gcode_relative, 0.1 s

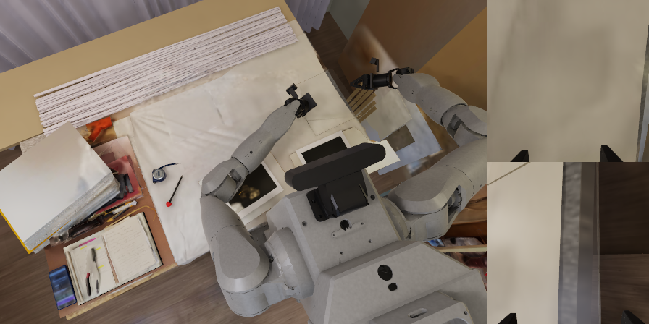R 558 -559 54, 46 64 -61, 7 -71 -70, 52. L 531 -303 71, 24 -64 -73, 8 -74 67, 36. Camera 94 198 1228, 24 -10 -97, -36 -93 1

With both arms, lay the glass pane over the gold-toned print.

T1 G91 G1 X-0.8 Y-0.7 Z-1.6 A0.0 B0.0 C0.0 S53.3
T2 G91 G1 X0.0 Y0.0 Z0.0 A0.0 B0.0 C0.0 S37.2
